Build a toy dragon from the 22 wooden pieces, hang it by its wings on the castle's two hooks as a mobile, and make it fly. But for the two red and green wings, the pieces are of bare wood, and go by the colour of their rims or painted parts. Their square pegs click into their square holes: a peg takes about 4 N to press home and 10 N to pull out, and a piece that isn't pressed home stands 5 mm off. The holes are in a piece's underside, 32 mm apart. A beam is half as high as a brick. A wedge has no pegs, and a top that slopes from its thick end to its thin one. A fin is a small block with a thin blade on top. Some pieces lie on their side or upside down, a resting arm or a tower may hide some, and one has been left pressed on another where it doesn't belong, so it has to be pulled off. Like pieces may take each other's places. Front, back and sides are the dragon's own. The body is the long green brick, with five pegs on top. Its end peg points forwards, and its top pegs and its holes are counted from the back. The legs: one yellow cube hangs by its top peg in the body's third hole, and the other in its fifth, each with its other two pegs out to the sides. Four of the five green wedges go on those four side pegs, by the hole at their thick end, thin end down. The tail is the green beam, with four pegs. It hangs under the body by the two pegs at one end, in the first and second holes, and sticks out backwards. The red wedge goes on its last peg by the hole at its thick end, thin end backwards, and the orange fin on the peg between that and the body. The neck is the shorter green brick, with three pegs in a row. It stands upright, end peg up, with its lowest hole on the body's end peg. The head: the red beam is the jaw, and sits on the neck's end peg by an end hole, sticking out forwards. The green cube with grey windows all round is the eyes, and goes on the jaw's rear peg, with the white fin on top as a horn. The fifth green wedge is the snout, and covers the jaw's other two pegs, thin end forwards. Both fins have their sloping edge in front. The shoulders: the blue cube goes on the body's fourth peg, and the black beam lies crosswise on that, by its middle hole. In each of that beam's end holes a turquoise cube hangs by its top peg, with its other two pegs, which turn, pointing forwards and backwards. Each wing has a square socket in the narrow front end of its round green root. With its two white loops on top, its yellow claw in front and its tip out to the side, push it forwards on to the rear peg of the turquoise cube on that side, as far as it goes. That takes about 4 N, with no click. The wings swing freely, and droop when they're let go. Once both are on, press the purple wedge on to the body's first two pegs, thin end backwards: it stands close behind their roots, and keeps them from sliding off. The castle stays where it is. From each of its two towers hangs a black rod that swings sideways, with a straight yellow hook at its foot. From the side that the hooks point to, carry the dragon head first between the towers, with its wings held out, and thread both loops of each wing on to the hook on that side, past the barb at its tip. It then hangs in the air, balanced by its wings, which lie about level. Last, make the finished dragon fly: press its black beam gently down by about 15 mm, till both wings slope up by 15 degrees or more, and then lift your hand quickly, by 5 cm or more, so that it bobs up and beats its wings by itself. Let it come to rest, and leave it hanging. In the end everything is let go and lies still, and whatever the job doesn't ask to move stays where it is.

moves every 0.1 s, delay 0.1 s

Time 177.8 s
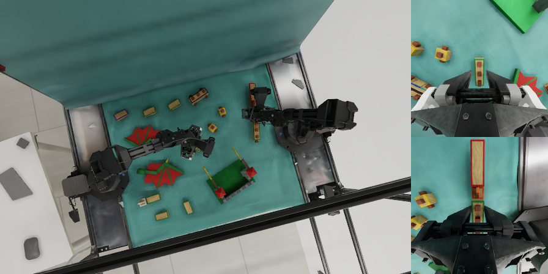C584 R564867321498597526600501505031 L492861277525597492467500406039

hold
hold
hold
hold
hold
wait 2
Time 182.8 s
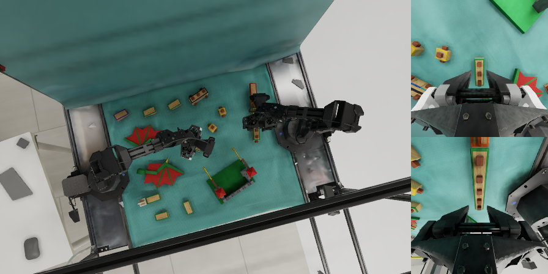C584 R564859297501597475600500504049 L492861277525597492467500406039

R504503499
R504503499
R503502499
R501501499
R502501499
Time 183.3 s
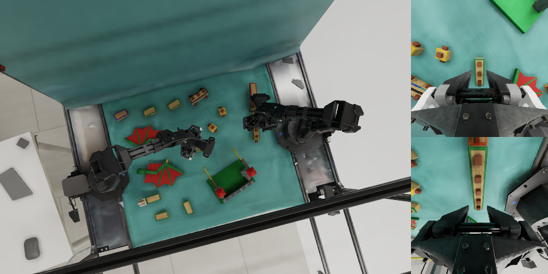C584 R565859296501596474600499504049 L492861277525597492467500406039

hold
hold
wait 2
R499509499 L503509498500500500511
R499518497501500501500 L506519496500500500511
R500522494 L507527495499500500506
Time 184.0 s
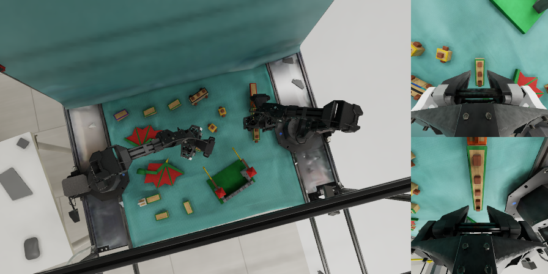C584 R565862296501596474600500503049 L493862278526596493467501405049

R501523493 L507531494
R501519493 L504528494
R500514494 L503524495
R500508495 L501517495
R501504496 L499511496
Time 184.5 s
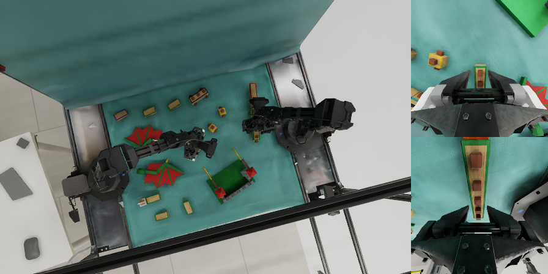C584 R565870294500597474600500502049 L496870277527596492468501405049

R501501498 L498508497
R501501498 L498507497
R501501498 L498507497
R501501498 L497507497
L498506497
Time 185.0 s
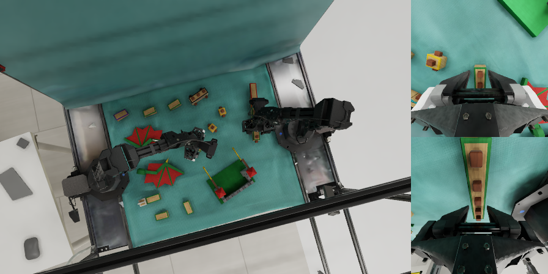C584 R565870294500597474600500503049 L496871276526596492468501405049

L498504498
L499503499
hold
hold
hold
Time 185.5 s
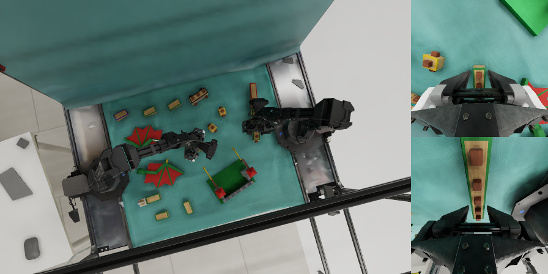C584 R565870294501597474600500503049 L495872276526596491467500406049

hold
R500500500500500500460 L500500500500500500460
R500500500500500500460 L499500500500500500460
R500500500500500500465 L499500500500500500465
R500500500500500500470 L500500500500500500470
R500500500500500500470 L500499500500500500470
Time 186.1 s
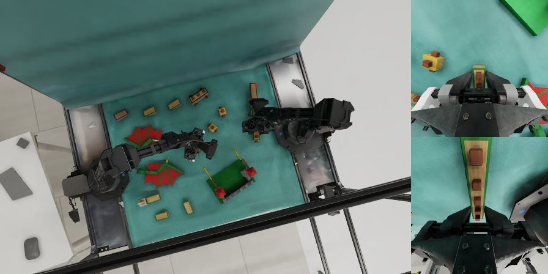C584 R565870294501597474600500503031 L495872276526596491467500406031

R500500500500500500470 L500499500500500500470
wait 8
R499492500
R499485500
R493470499498504499490
R485457499496507499490
R475449498492513498490 L500491501
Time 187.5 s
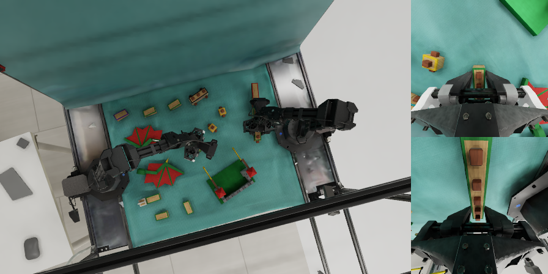C584 R565863292504596471600497501031 L495872276525596491467500406031

R469446497490519495490 L500481501
R466443498488521494490 L499471517509501497490
R468441497487519493490 L502464534517502493490
R472440498486517493490 L503464550527505489490
R474439499487516493490 L500468562532506487490
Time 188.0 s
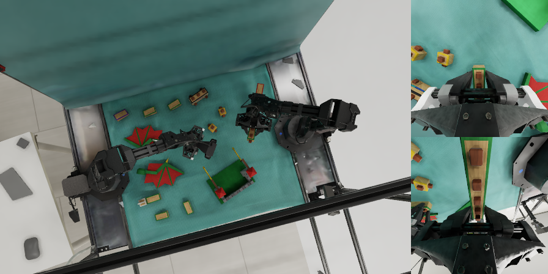C584 R555840289505588453596483477031 L495864284529596506463517409031

R478437501487514493490 L502465563534509485490
R481436501487512493490 L504461558534512485490
R482442502486511491490 L507456544533517484490
R480449503484511490490 L509453533532520484490
R472477504482512489490 L510452518529523484490
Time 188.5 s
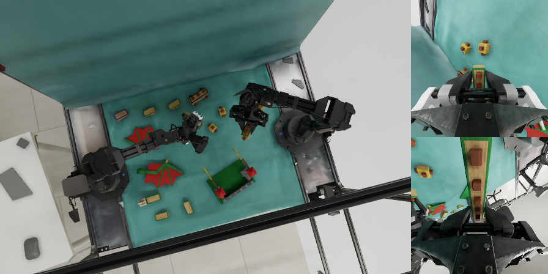C584 R547817288508576435586462466031 L497849305553574540455565439031

R466500504480513489490 L509454508527526486490
R462516505479515489490 L507461496523525488490
R474509505486511493490 L504473492514519491490
R473511507487512493490 L503474485513522493490
R469515508484514491490 L499477472514529494490
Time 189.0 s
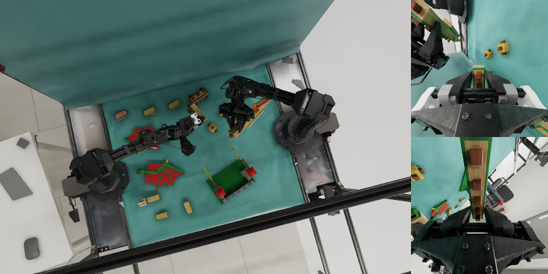C584 R535822289507555417573440467031 L500835304578552536453586479031

R464523511481517489490 L495479461515535495490
R464526514480519488490 L490487455511534497490
R464527516481519488490 L485493454507531499490
R469524505482517490490 L490501463504525501490
R473520495484516491490 L496507471502520501490
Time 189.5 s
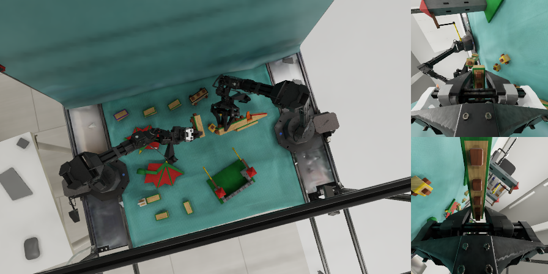C584 R522837292493529404551419472031 L497830285589545502455588518031

R481510484489511494490 L504509485500511501490
R488503475492507496490 L509511495499505501490
R493497476495503498490 L508508501
R496495482496502498490 L507502502
R498494492497502499490 L505499502
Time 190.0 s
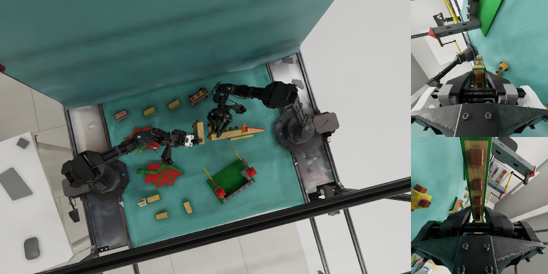C584 R516842283485519403544413476031 L498833282588547494456587523031

R498493498 L505498502
R498493500 L505498502
R499492500 L504499502
R499492500 L503499501
R499492500 L502499500
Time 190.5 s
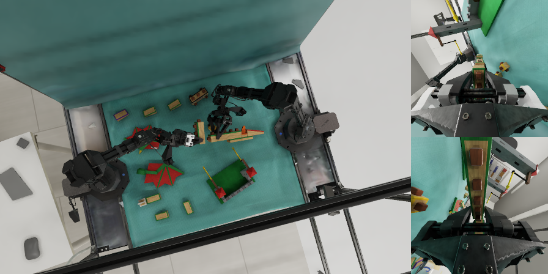C584 R516842283484518403543413477031 L499833282589546493456587522031

R499493500
R500494501
R500495500
R500496500
R500497500
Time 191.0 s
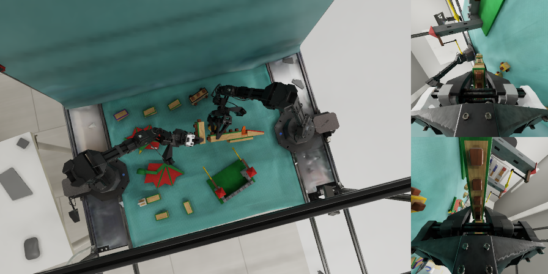C584 R516841283484517403543412477031 L499833282589546493457587522031

hold
hold
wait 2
L503501501
L507503502
L506504502
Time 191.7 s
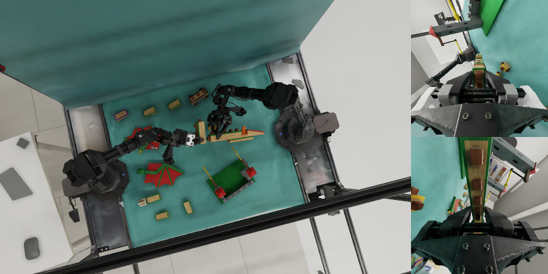C584 R516841283484517403543413477031 L500833282589546493457587522031

L504504502
L502502502
L501501502
hold
hold
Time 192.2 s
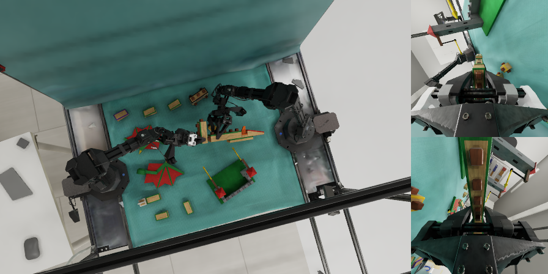C584 R516841283484517403543413477031 L502833283589546493457587522031

hold
L500500501
L500501502
L500500502
L499501502
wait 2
L500501501
L501502500
L502502500
L504501500
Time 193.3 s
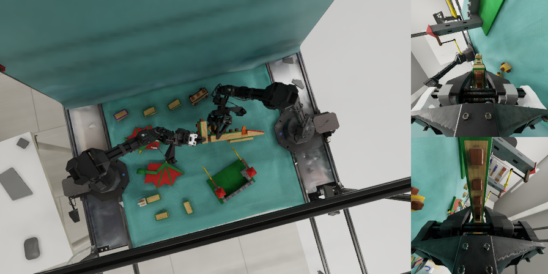C584 R516841283484517403543413477031 L502834283589546493456587522031

L503500499
L502501498
hold
L501500498
hold
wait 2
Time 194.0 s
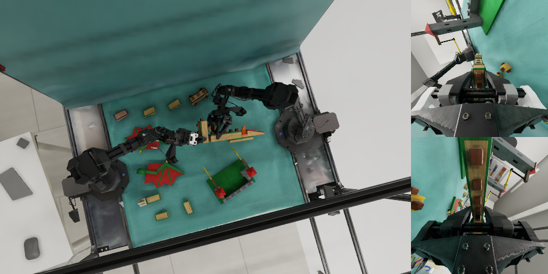C584 R516841283484517403543413477031 L502834283589546494457587522031

hold
hold
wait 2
L502501500
R499499500 L503502500
R498499500 L504503500501501501490
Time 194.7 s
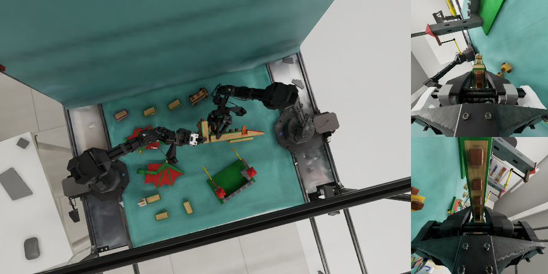C584 R516841283484517403543413477031 L503834283589545494457587522031

R497498500500501501490 L505504498
R496497500 L505504498
R495497500 L505504498
R495496500 L504503497
R494495500500501502490 L503503497
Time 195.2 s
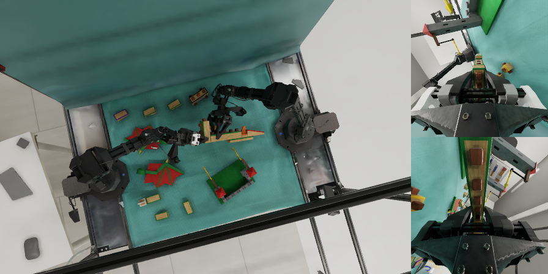C584 R516841283484517403543413477031 L505835283589546494456587523031

R495496500 L502503497
R494496500 L502503497
R496497500 L501501498
R499498500500500501490 L499500499
R499498501
R500499501 L498499500
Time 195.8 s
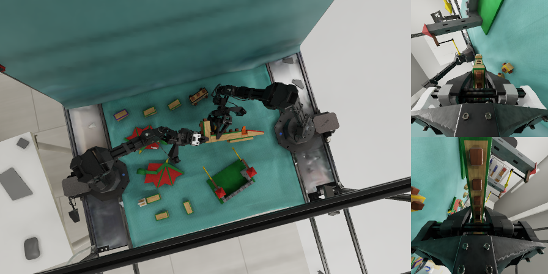C584 R516841283484518403543413477031 L505835283588546493456587524031

L498499500
L498499500
L498499499
L498499500
L498500500
hold
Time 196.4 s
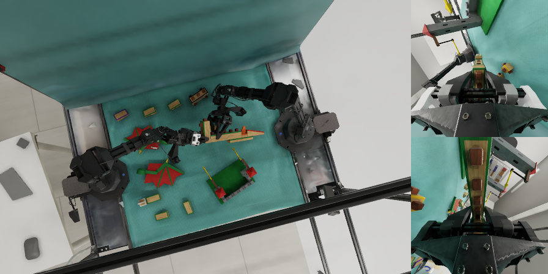C584 R516841282484518403543413477031 L505835283588546493456587523031

hold
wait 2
L499500500499499500520
L499500500499499500520
L499501500500499500516
hold
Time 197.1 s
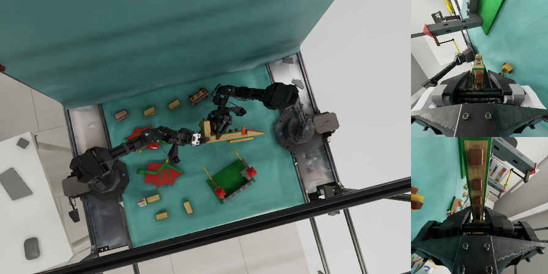C584 R516840282484517403544413477031 L505835283588546493456587523049

hold
hold
hold
hold
hold
